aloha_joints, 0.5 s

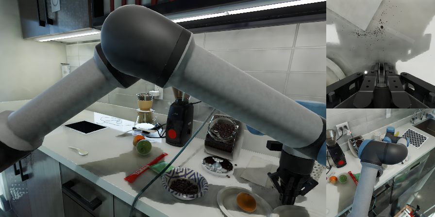R joints -235 -35 60 -115 -90 -79, 566 -583 20, 0 0 -100, 41 -91 0, 8. Camera 4 -458 378, 84 49 -21, 51 -86 4
[-4.108, -0.616, 1.050, -2.004, -1.568, -1.387, 0.10]

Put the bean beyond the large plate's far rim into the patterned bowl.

[-4.086, -0.867, 1.319, -2.022, -1.569, -1.424, 0.00]
